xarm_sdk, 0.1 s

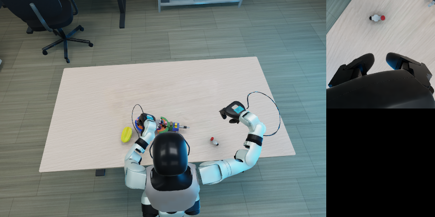R 280 -308 222, -1 1 -100, 70 72 0, 20, tips -11 68 125, -10 95 123, -47 42 56. L 314 135 63, -29 36 -89, 91 -19 -37, 86, tips 17 30 126, 19 131 131, 46 40 54. Camera -112 27 1105, 47 -1 -88, -5 -100 -2
right.set_servo_cartesian([280.0, -308.4, 221.6, -179.9, -0.5, 135.8])
right.set_gripper_position(180)
right.move_thumb(-10.6, 68.1, 125.2)
right.move_index(-9.7, 95.4, 123.1)
right.move_middle(-46.9, 42.4, 55.7)
left.set_servo_cartesian([314.4, 134.7, 62.8, -157.5, -15.7, 72.1])
left.set_gripper_position(774)
left.move_thumb(17.5, 30.3, 125.7)
left.move_index(19.5, 131.2, 130.8)
left.move_middle(45.8, 39.6, 54.2)

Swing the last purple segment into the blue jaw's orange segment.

right.set_servo_cartesian([279.9, -308.3, 221.4, -180.0, -0.5, 135.8])
right.set_gripper_position(234)
right.move_index(-9.6, 95.2, 123.1)
right.move_middle(-46.9, 42.4, 55.5)
left.set_servo_cartesian([315.0, 134.2, 61.9, -157.6, -14.9, 70.6])
left.set_gripper_position(816)
left.move_thumb(17.4, 30.8, 125.8)
left.move_index(19.3, 130.3, 131.0)
